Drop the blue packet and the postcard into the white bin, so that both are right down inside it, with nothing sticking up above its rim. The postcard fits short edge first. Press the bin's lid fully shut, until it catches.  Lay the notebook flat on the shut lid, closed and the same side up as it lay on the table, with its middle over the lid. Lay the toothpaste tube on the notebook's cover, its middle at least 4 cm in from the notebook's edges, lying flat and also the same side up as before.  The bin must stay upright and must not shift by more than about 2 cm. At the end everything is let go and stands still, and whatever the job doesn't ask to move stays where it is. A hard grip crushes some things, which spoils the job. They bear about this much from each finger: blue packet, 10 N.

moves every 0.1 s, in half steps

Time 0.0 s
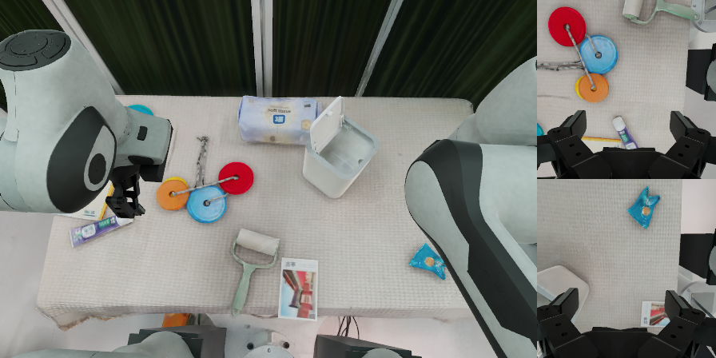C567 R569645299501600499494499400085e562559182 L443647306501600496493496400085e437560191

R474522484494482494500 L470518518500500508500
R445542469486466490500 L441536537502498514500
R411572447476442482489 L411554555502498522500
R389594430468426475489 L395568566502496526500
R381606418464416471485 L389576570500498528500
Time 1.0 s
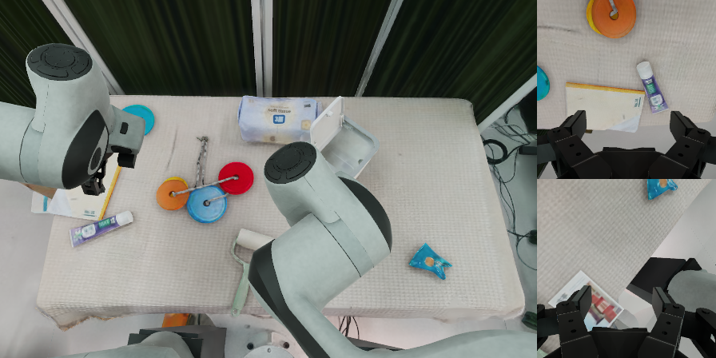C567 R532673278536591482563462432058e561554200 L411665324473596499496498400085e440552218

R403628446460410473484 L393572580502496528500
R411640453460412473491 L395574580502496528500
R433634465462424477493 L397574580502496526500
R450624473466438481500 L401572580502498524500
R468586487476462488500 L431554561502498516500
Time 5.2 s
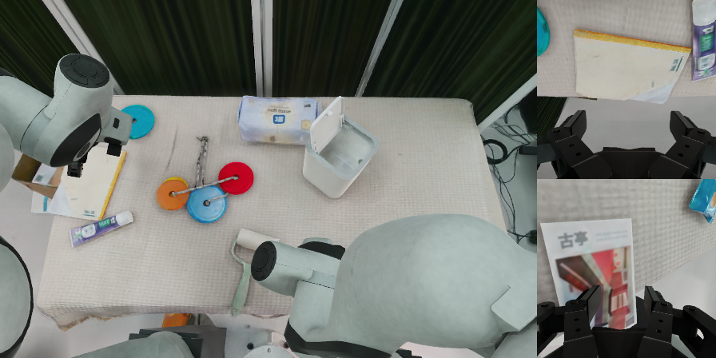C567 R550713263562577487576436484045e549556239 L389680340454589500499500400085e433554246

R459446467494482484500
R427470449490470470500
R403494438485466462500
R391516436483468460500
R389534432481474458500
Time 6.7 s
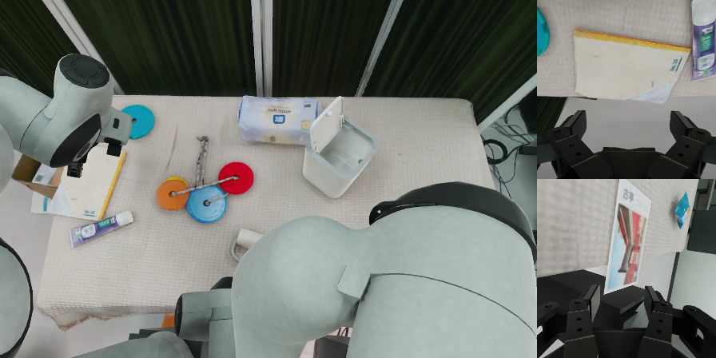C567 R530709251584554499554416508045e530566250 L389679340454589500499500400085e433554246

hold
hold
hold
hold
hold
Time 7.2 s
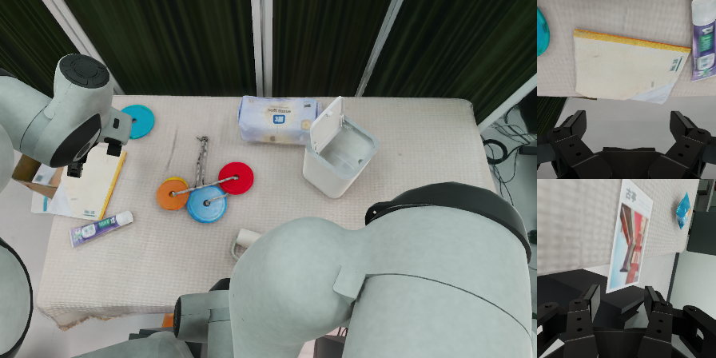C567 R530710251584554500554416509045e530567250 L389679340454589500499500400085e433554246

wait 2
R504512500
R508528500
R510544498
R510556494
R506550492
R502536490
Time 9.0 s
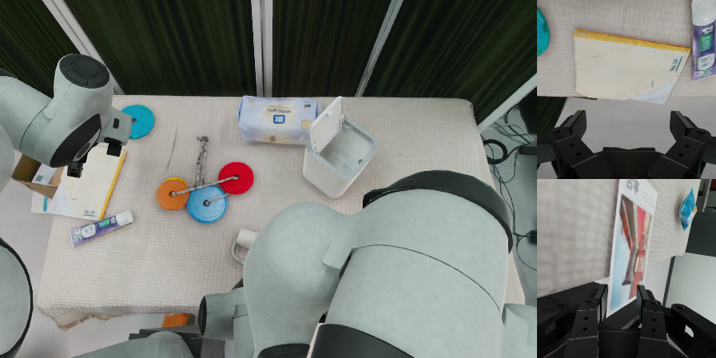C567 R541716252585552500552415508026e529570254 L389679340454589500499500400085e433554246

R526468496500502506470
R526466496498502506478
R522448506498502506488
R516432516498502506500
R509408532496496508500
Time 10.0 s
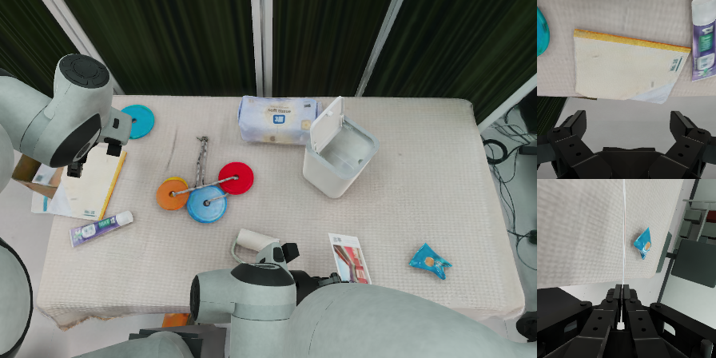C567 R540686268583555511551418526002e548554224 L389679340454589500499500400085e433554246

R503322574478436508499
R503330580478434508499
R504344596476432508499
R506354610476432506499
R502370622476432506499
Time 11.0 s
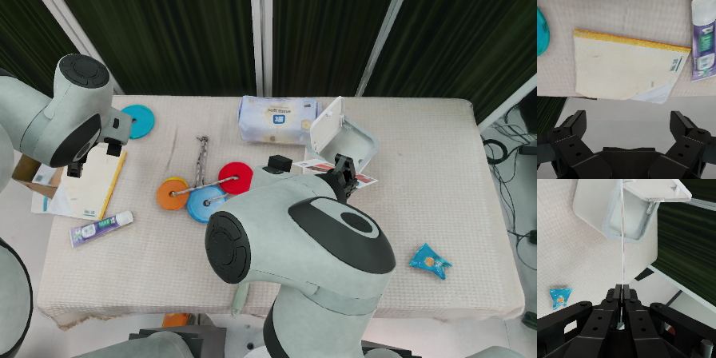C567 R536638305556569546520435573002e576557190 L389679340454589500499500400085e433554246

R496494514496488500499
R496504506498492500499
R498504504
R500504504
R502504502
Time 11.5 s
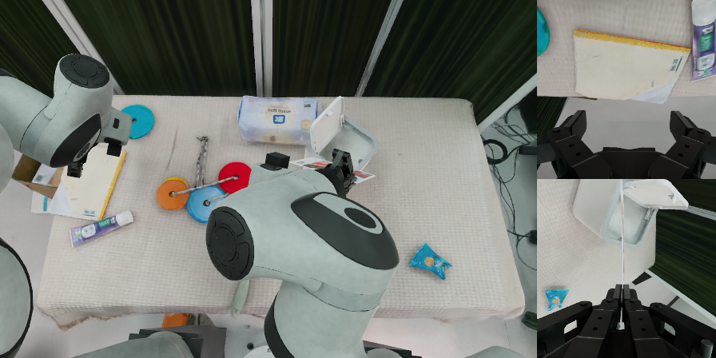C567 R535637306554570547517436575002e577557190 L389679340454589500499500400085e433554246

R504504502
R506504500
R504504498
R504502496
hold
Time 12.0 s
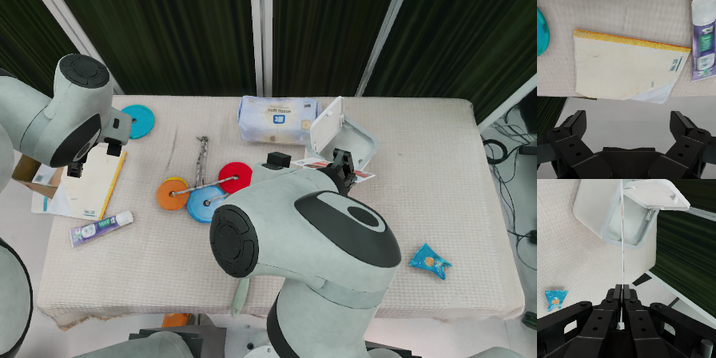C567 R536638307554570547517436575002e576557190 L389679340454589500499500400085e433554246

hold
hold
hold
hold
hold
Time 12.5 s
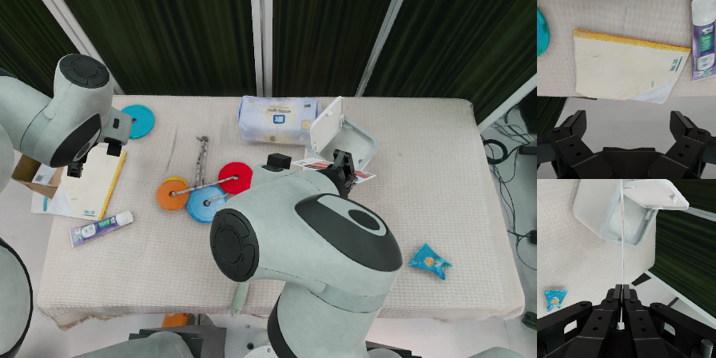C567 R536638306553570548516436575002e576558189 L389679340454589500499500400085e433554246

hold
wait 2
R508496516498496482499
R519490532493492464499
R539484561487484430499
R549478585480480404499
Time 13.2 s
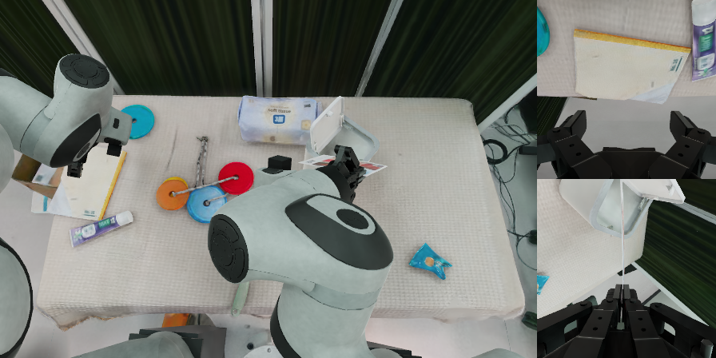C567 R541636310563558551498435576002e573556192 L389679340454589500499500400085e433554246

R550490603476478388499
R542508611474478382499
R528526600476482398499
R515538584481486416499
R499530558487494448499
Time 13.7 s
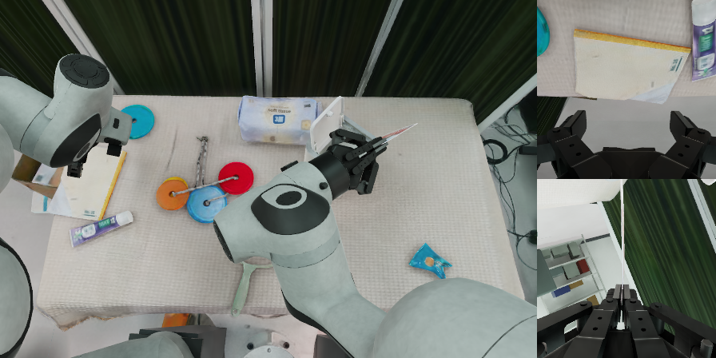C567 R551636323580520557454459579002e559552211 L389679340454589500499500400085e433554246

R489514540494498472499
R482498526498500488499
R482488520500500494499
R480504518
R478524520
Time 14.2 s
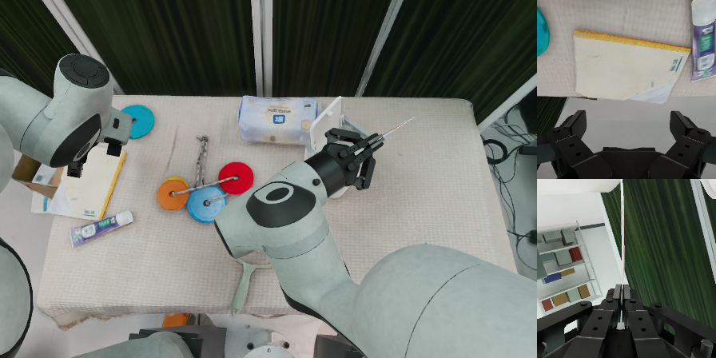C567 R551639327581513558449467579002e555552220 L389679340454589500499500400085e433554246

R476548524
R474566526
R470586530
R469600535
R465612539506504500499
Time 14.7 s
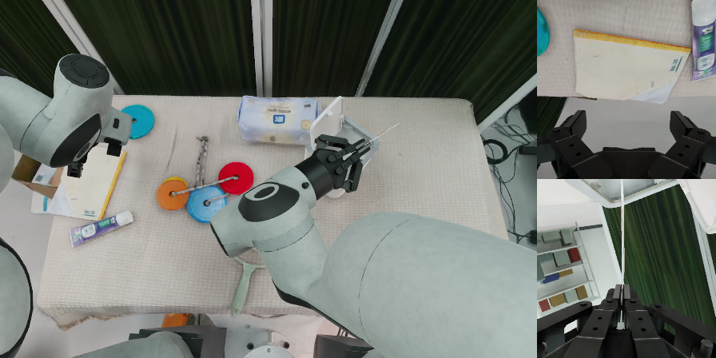C567 R547650330580513558448469579002e550554231 L389679340454589500499500400085e433554246

R463620541506504500499
R463616539506504500499
R463612537
R470580528
R478548520506502500499
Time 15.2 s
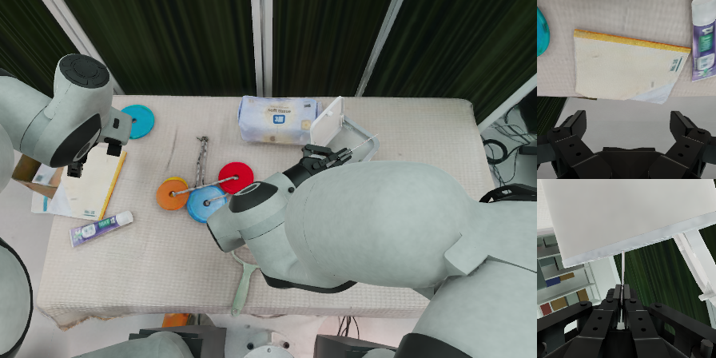C567 R543667334581513557448469580002e543561249 L389679340454589500499500400085e433554246

R484522514506502500523
R488506510506502500523
R490502506506502500521
R492502504506502500512
R492506502
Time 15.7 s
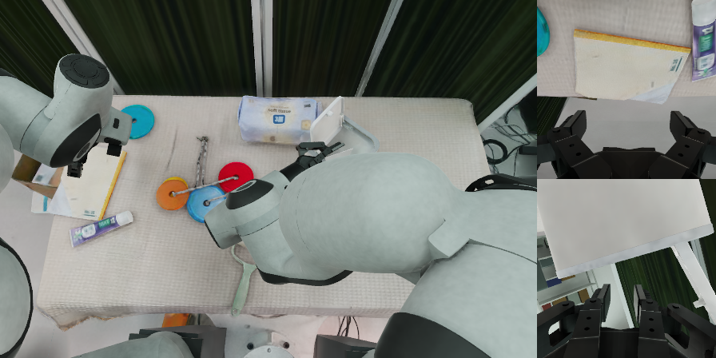C567 R542668336581513557449468580025e541563252 L389679340454589500499500400085e433554246

R494508500
R498508500
R500506500
R504502502
R504498502
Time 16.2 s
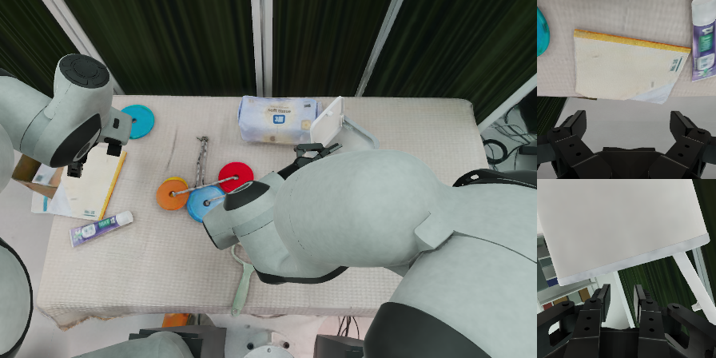C567 R541670336581512557449467580025e540564253 L389679340454589500499500400085e433554246

R502496500
hold
hold
hold
hold
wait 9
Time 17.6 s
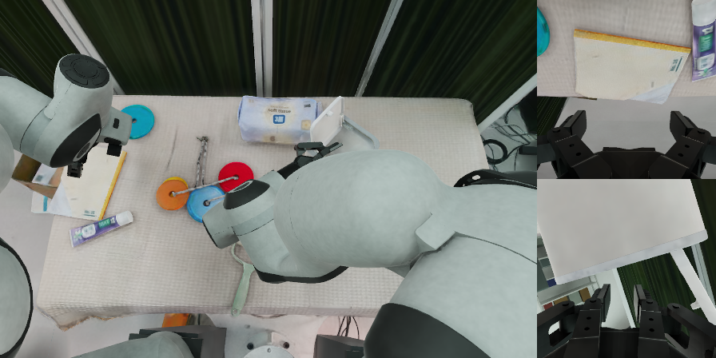C567 R541669336581512557449467579025e540564253 L389679340454589500499500400085e433554246

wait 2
R486482484
R470462472
R497452440496510520511
R531450412495520542511
R586468395491532564515
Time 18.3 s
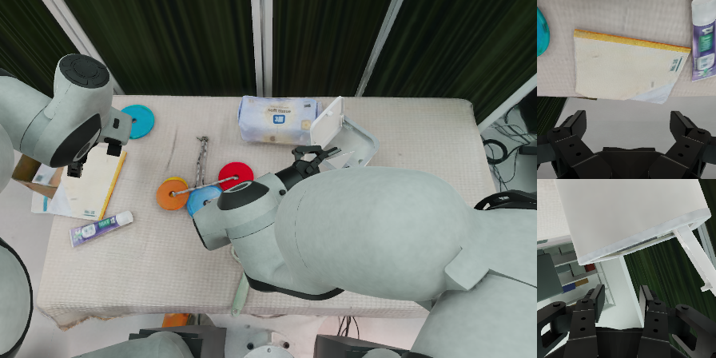C567 R541666328584522550460464584037e544560244 L389679340454589500499500400085e433554246

R630482390491538578507
R658502389491542586513
R670518387493542590507
R664538385493544592512
R654552384495544592506
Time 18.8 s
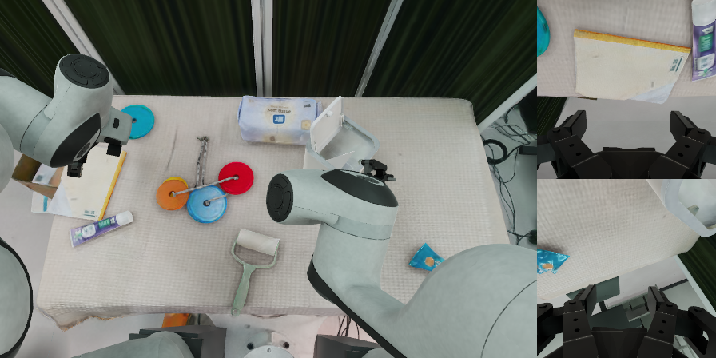C567 R567670309570568522507462592055e562552211 L389679340454589500499500400085e433554246

R642568386495544592511
R634578388495544592506
R628586392495544590517
R624588396495546590513
R609580412495540578511
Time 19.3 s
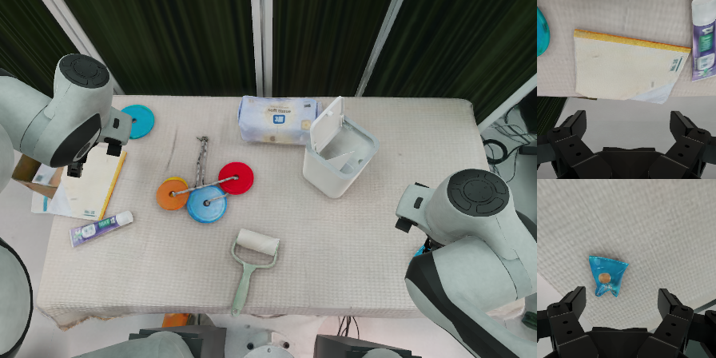C567 R592685289523597503551485585073e574556192 L389679340454589500499500400085e433554246

R597570426495536566500
R565546455497524540500
R542528477496514520500e522496524
R528512496496506504500e512494524
R520504502
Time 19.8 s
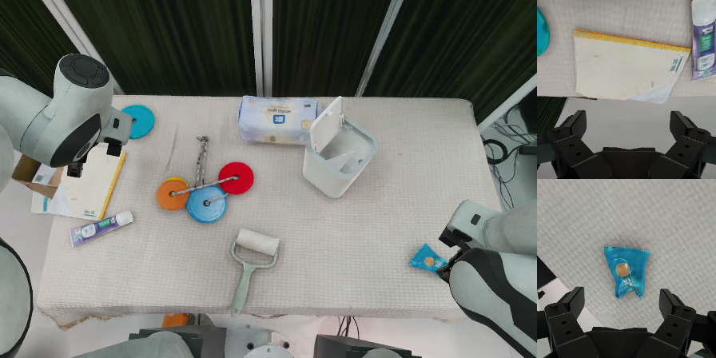C567 R600692281499600501563500578074e579558190 L389679340454589500499500400085e433554246

R520502504
R522500504
R522502502
R516502500
R508502500
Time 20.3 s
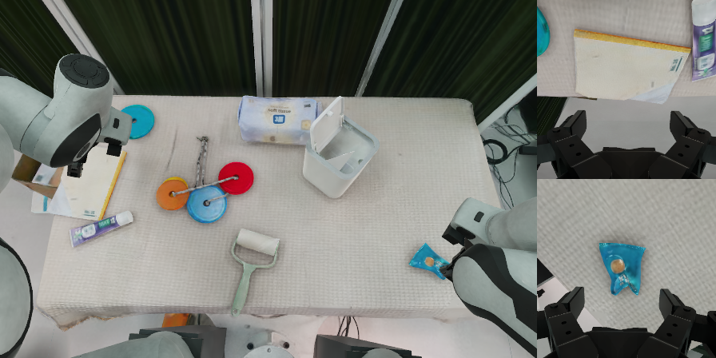C567 R602692282500600500563500578074e580557192 L389679340454589500499500400085e433554246

hold
hold
hold
hold
hold
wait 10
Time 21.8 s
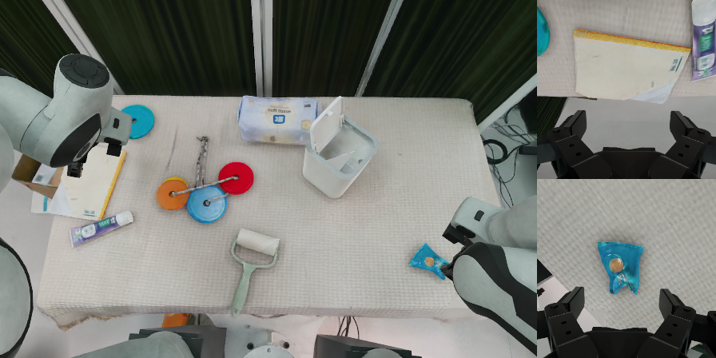C567 R603692282500600500563500578074e580557193 L389679340454589500499500400085e433554246

R498500496
R498500496
R498502496
hold
hold
hold
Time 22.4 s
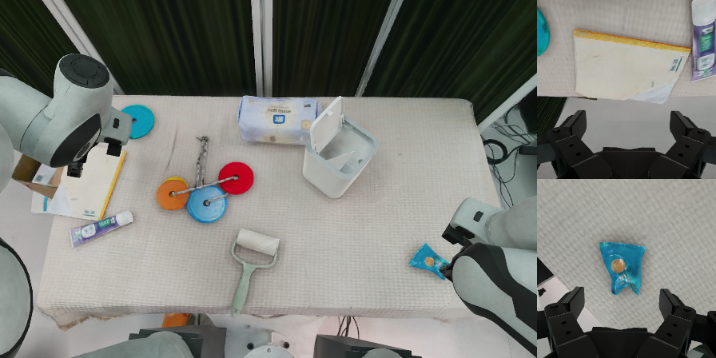C567 R602692281500600499563501578074e580557194 L389679340454589500499500400085e433554246

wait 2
R500524500
R498548502
R496576504
R496598504
R502600504
R510594502494498496500
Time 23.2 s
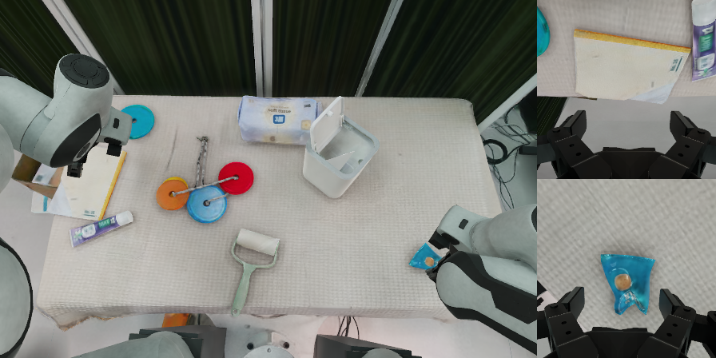C567 R599701282497600502564500577074e582554206 L389679340454589500499500400085e433554246

R518580502494498494500
R526570502496496492500
R532562503496496488500
R534558503498494488500e403526680
R536546503498494486500e418526645
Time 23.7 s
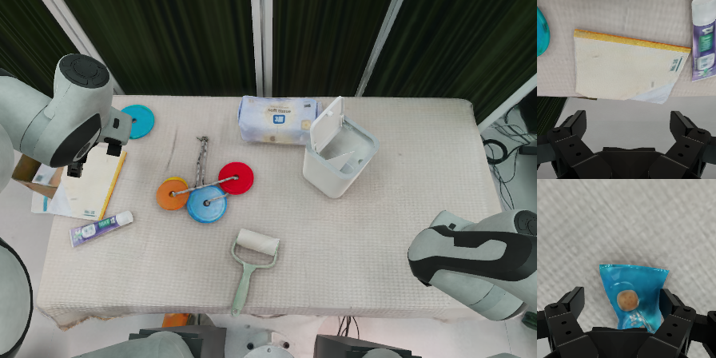C567 R597713282494600500565504575074e575554231 L389679340454589500499500400085e433554246

R534536503498492486500e436524617
R534530501498492486500e455522591
R532524499498494488500
R532516499498496490500
R530512498498496492500
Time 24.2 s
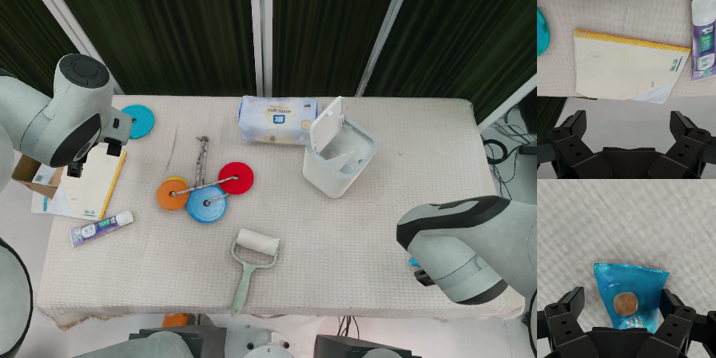C567 R598716282497600501564502577074e569556241 L389679340454589500499500400085e433554246

R528510498498496492483
R524508500498496492483
R520508500498498494486
R514508500498498496495
R510484502
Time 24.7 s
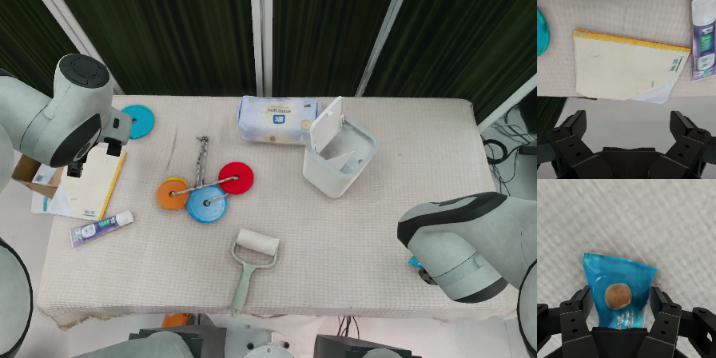C567 R601717282499600500563501578057e569556243 L389679340454589500499500400085e433554246

R506462502
R488420516e589472307
R460382527e594476240
R437364533504506506500e589482215
R433346535506508506500e579492203
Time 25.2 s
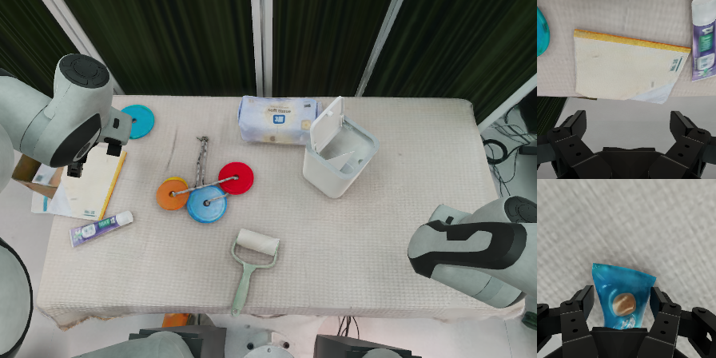C567 R602713284501600496560503580057e573555237 L389679340454589500499500400085e433554246

R452360525508508502500e566500237
R472386516510510500500e549508287
R482426504510508502500
R482464492506506502500
R480486486
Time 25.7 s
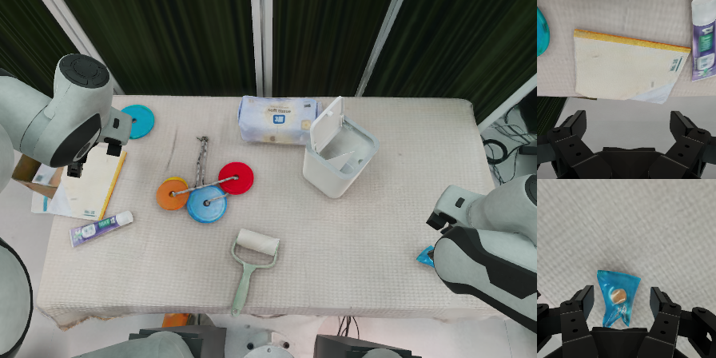C567 R598696290500600500562500578057e580554208 L389679340454589500499500400085e433554246

R480496482
R480498482
R480496486
R484494494
R490494498
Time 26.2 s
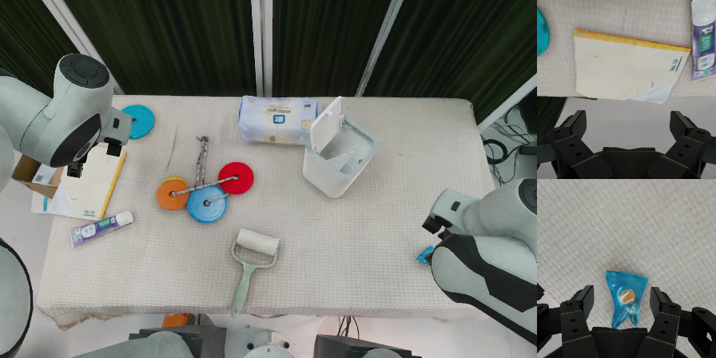C567 R596696287501600499563500578057e581554205 L389679340454589500499500400085e433554246

R496496500
hold
hold
R504502500
R504504500
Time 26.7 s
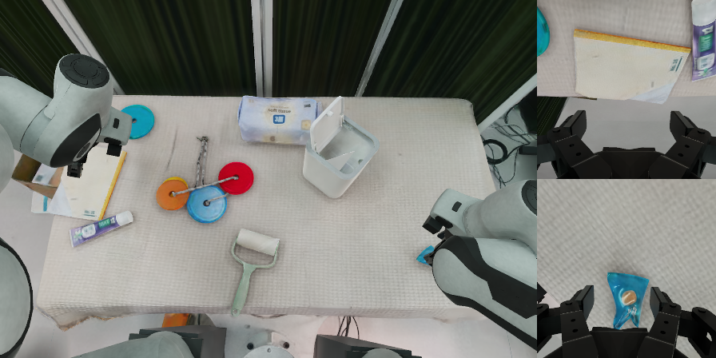C567 R595695287500600500563500577057e581555203 L389679340454589500499500400085e433554246

R502502502
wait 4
R504502502
R504502502
R504502502
R504500502
R504500504
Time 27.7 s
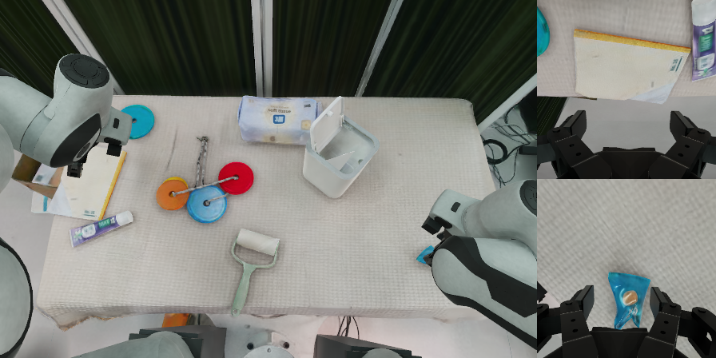C567 R595696287500600499563501578057e581555203 L389679340454589500499500400085e433554246

R504498504
R502500504
hold
hold
hold
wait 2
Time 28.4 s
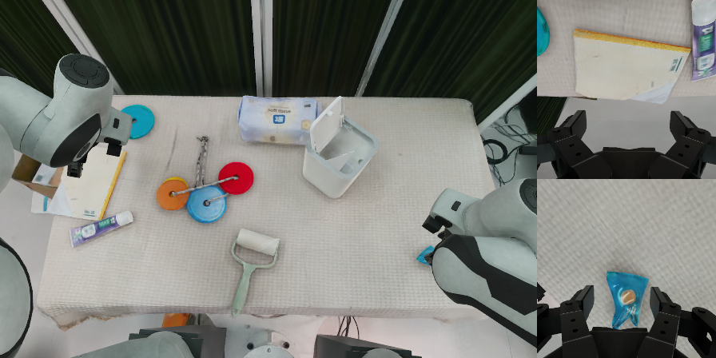C567 R596696287500600499563500578057e581554205 L389679340454589500499500400085e433554246

R516510496490508500513
R536520491478514500513
R552530487468520499524
R562536487460522497514
R550530491468516497513
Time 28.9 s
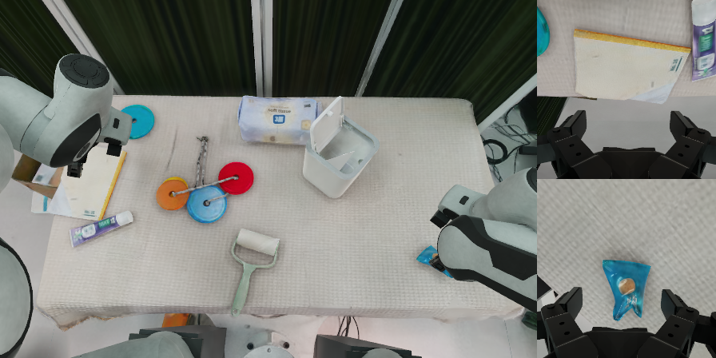C567 R600698286498599490569509572078e581554212 L389679340454589500499500400085e433554246

R534520495478508494505
R518524494486504496500
R504528490492502500500
R500534488
R500540490
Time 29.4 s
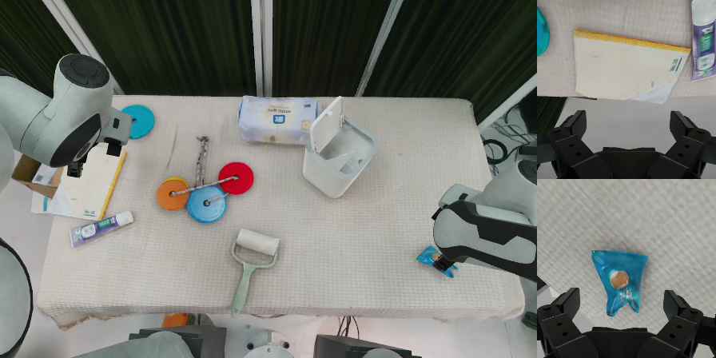C567 R605703285500598480572514568083e577553226 L389679340454589500499500400085e433554246

R500544490
R498546488
R496548486
R496548484
R496548484
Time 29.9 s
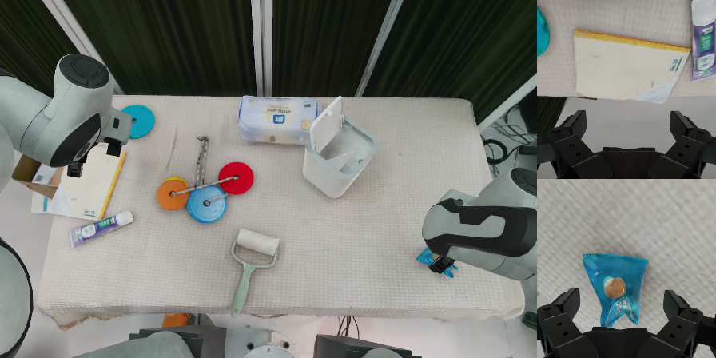C567 R605710284499598481572514568083e573555238 L389679340454589500499500400085e433554246

R496550484
R494538486
R496526486
R498516488
R496508492
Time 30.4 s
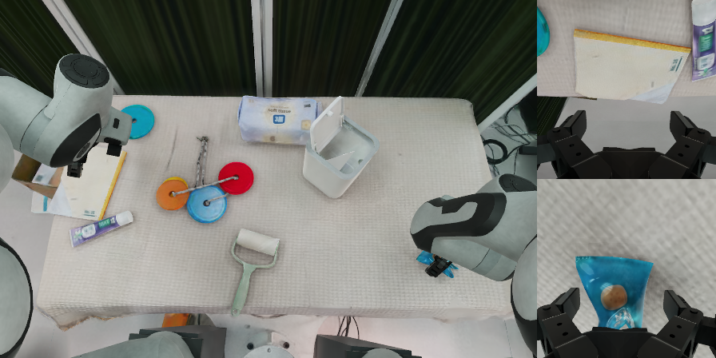C567 R605715283500598479572514568083e568557246 L389679340454589500499500400085e433554246

R496504496
R494504496
R494504496
R496502494
R496502494
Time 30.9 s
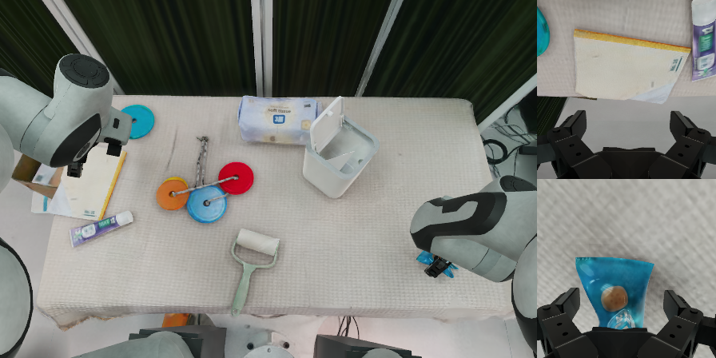C567 R605716283500598480572514568083e569557246 L389679340454589500499500400085e433554246

R496500496
hold
hold
hold
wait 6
R498500498500500500470
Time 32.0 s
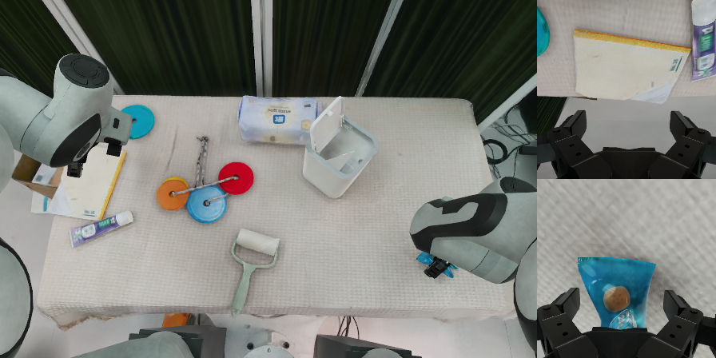C567 R605716283499598480572514568081e569557246 L389679340454589500499500400085e433554246

R498500498500500500470
R500500498498500500473
R500500500500500498483
R500500500500500498493
hold
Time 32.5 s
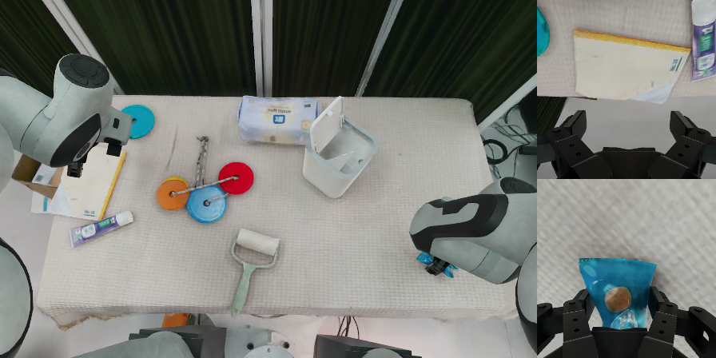C567 R604715283499598480572514568053e569557245 L389679340454589500499500400085e433554246

R502482498
R500462500
R488434510
R472410520
R460398531502506508500
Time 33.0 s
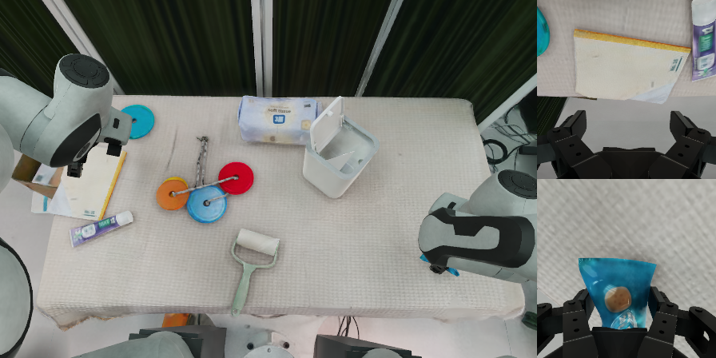C567 R604709283503598479571513569053e574554235 L389679340454589500499500400085e433554246

R459392539502506508500
R474418530502504506500
R488444520
R500470506
R508486498
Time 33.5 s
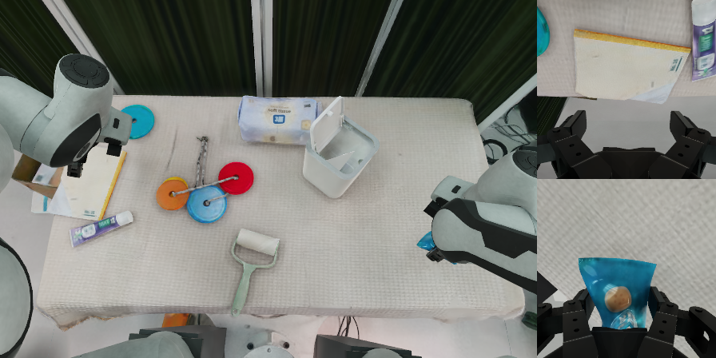C567 R598698288498598482571514569053e581553217 L389679340454589500499500400085e433554246

R510492496496504496500
R512492496496504496500
R510492498
R508492502
R506494504
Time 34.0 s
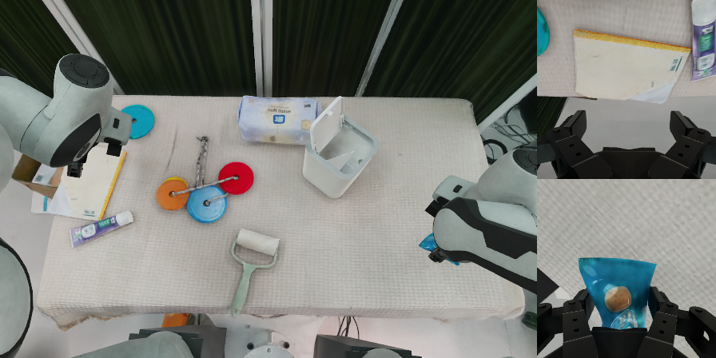C567 R599697287499598480572514568053e581553217 L389679340454589500499500400085e433554246

R502496502
R500500500
hold
hold
R482480516494514502500
R465460535490530502500
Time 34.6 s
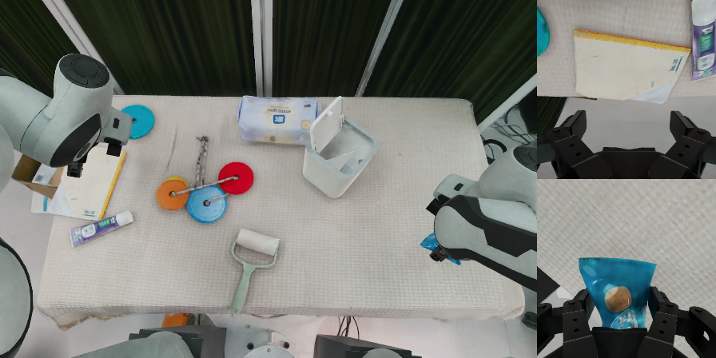C567 R600696287500598479573514567053e581553217 L389679340454589500499500400085e433554246

R439430563484552504500
R419412585480566506500
R410402597476576506500
R408400599474580506500
R410408601472582506500
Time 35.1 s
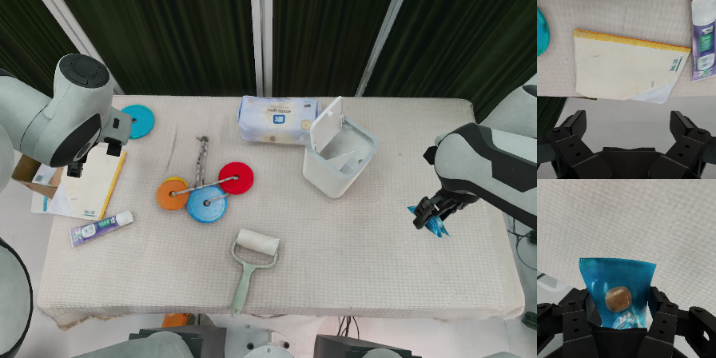C567 R585678301483594471594524525053e578553220 L389679340454589500499500400085e433554246

R412416603472582504500
R410428609470582504500
R406436616468582503500
R400452622468582503500
R396466630468582503500
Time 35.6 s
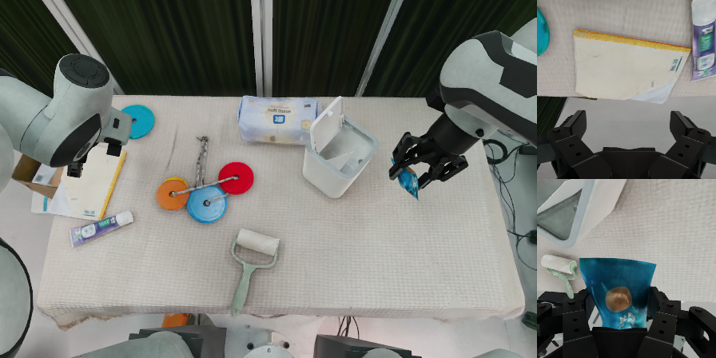C567 R568661318462587470591529470053e572553231 L389679340454589500499500400085e433554246

R392484634468582503500
R390498636470582502500
R402508624472572500500
R414514611476562500500
R445518579484542500500
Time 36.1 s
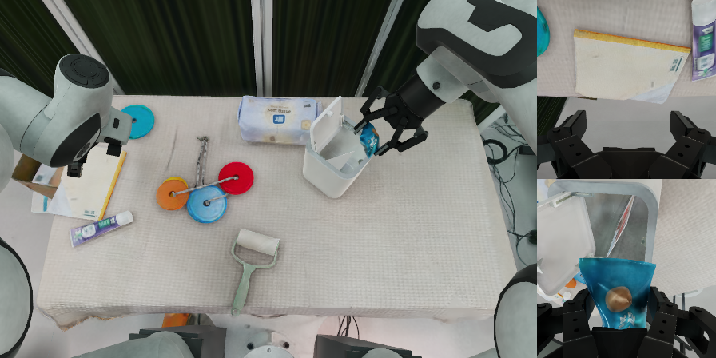C567 R550656338447582477566523429053e563556243 L389679340454589500499500400085e433554246

R469520553490524498500
R487520532494512498500
R492518524498506500500
R492516520
R492518520
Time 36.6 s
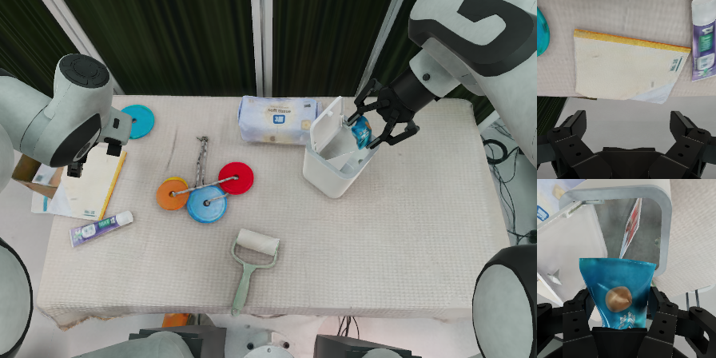C567 R548657341445581478561521424053e561557246 L389679340454589500499500400085e433554246

R496518516
R498516514
R500512510
R500504506
hold
